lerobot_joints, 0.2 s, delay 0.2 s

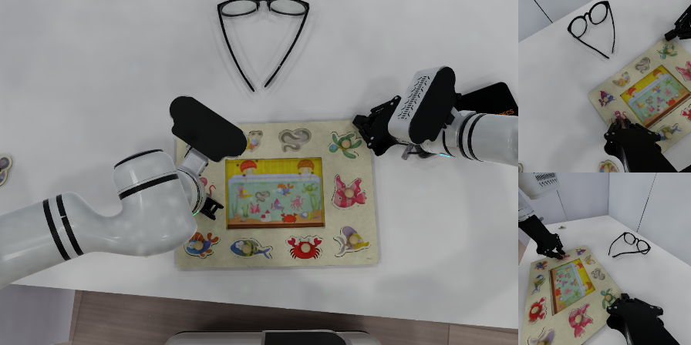R joints 31 105 -105 -46 -96 -48 102, 422 -118 21, 33 57 -75, 87 -50 0, 0. L joints -43 -106 139 85 145 77 -215, 308 126 23, 19 1 -98, -55 -82 -11, 17. Camera 151 2 852, 23 4 -97, 1 -100 -4
{"right_j1.pos": 31.0, "right_j2.pos": 104.9, "right_j3.pos": -105.0, "right_j4.pos": -45.6, "right_j5.pos": -95.9, "right_j6.pos": -47.7, "right_j7.pos": 101.8, "right_grip.pos": 0, "left_j1.pos": -42.7, "left_j2.pos": -106.2, "left_j3.pos": 138.8, "left_j4.pos": 85.1, "left_j5.pos": 144.8, "left_j6.pos": 77.0, "left_j7.pos": -215.1, "left_grip.pos": 27}

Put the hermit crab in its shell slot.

{"right_j1.pos": 30.9, "right_j2.pos": 104.9, "right_j3.pos": -105.5, "right_j4.pos": -45.3, "right_j5.pos": -96.4, "right_j6.pos": -47.6, "right_j7.pos": 102.0, "right_grip.pos": 0, "left_j1.pos": -41.9, "left_j2.pos": -101.3, "left_j3.pos": 137.8, "left_j4.pos": 87.0, "left_j5.pos": 138.1, "left_j6.pos": 73.1, "left_j7.pos": -204.0, "left_grip.pos": 40}
